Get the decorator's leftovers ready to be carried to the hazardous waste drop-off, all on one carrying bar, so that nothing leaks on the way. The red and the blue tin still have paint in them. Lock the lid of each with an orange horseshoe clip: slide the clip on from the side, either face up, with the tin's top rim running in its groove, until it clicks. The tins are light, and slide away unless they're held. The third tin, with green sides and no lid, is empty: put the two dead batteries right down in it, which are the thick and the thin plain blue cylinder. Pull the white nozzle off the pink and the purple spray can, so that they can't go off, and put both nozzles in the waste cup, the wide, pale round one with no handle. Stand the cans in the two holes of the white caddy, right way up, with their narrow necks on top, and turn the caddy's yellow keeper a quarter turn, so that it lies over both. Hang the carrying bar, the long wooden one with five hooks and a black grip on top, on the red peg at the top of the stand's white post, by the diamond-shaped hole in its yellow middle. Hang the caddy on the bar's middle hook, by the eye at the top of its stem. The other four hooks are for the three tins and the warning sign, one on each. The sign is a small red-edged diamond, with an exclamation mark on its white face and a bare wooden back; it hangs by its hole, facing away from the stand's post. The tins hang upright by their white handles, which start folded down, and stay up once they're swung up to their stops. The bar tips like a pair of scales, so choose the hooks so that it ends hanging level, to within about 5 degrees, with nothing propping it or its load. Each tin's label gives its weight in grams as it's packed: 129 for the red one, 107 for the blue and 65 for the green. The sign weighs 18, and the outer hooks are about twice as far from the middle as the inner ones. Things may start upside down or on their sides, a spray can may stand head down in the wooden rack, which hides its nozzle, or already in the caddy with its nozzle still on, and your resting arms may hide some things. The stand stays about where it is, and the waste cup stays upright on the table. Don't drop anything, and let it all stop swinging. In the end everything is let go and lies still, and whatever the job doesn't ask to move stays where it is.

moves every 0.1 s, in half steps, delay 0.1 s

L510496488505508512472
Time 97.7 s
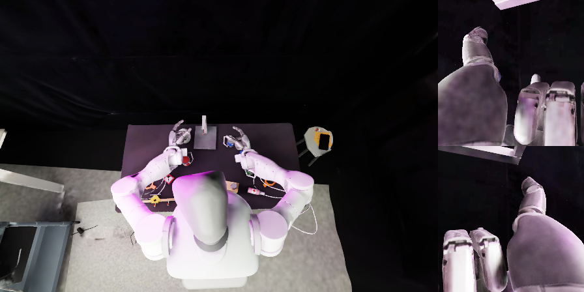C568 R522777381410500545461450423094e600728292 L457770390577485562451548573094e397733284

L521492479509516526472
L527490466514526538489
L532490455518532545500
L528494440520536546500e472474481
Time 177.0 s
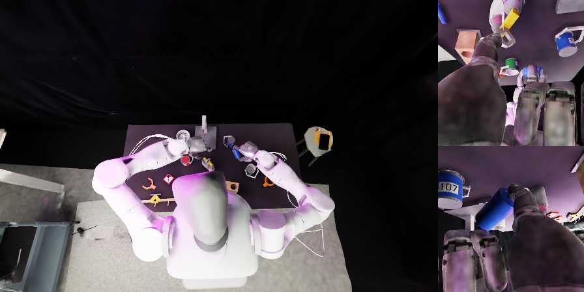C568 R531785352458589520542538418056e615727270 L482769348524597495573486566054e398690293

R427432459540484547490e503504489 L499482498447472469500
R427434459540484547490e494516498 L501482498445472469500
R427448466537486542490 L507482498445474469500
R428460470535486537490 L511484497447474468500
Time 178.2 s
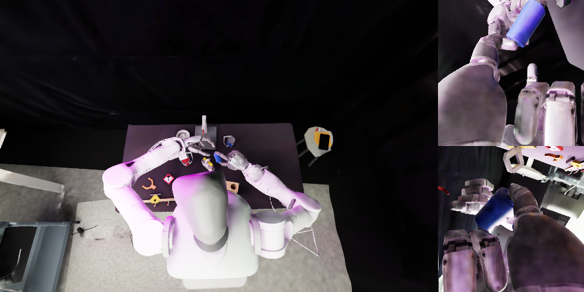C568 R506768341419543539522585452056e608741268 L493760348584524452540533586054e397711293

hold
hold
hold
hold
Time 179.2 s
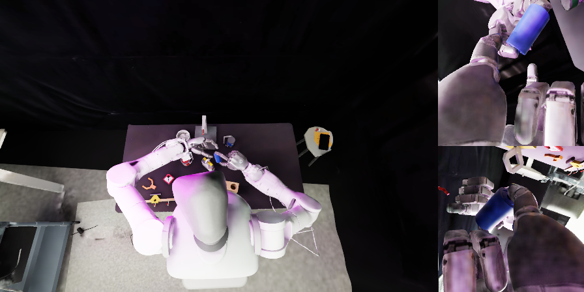C568 R506768341419543539522585453056e608741268 L500761345582522447546530584054e400713295

L522506488501506496500e510524503
L506504495e497516495
L498502499
hold
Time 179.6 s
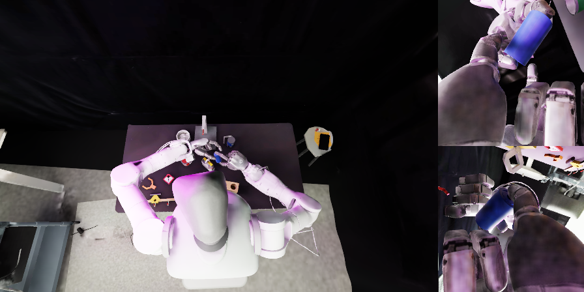C568 R506768341419543539522585453056e608741268 L502762344581521445549528583054e402716296

L501500498500500500460
L501500498500500500460
L500502500500500500470
L499502502500500500474
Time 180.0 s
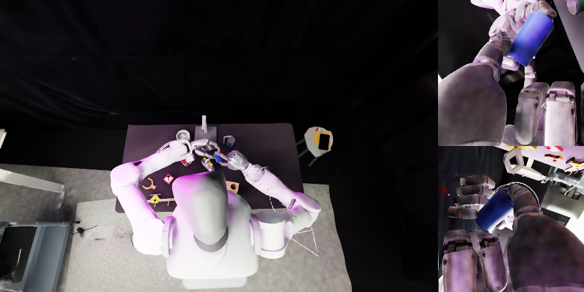C568 R506768341419543539522585452056e608741268 L502762343581521445549528582030e402716296

L500500500500500500473
L500500500500500500473
hold
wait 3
R499498498502500501523
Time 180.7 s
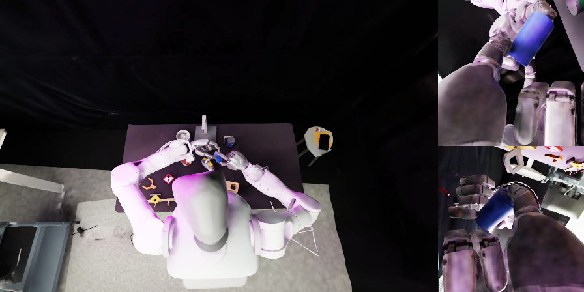C568 R506768341419543539522585452056e608741268 L502762343581521445549528582030e402716296

R499498498502500501523
R500500500500500500520
R501502502
hold
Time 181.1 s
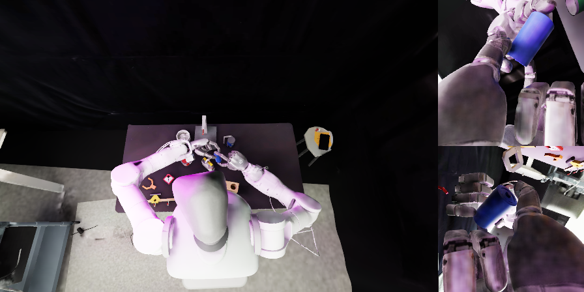C568 R505768340419543539522585453073e608741268 L502762343581521445549528582030e402716296

hold
hold
R521490492
R543480482
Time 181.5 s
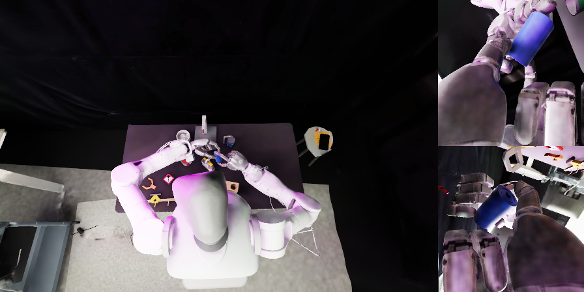C568 R507767340419543539522585453073e609739267 L502762343581521445549528582030e402716296

R544478480
R537480482
R520490489e510492480
R505498497e500506487
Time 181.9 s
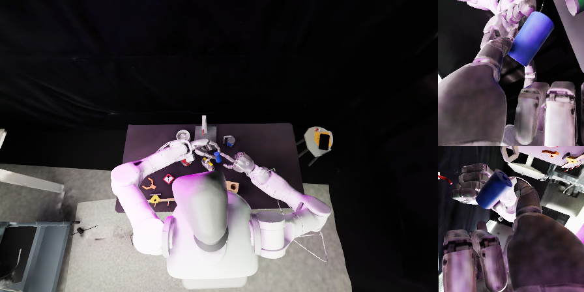C568 R515763337419543540522585453073e614734263 L502762343581521445549528582030e402716296

hold
hold
hold
R526492491483498495500 L528500496507498504490
R551484482466498488500 L559498491514498508490
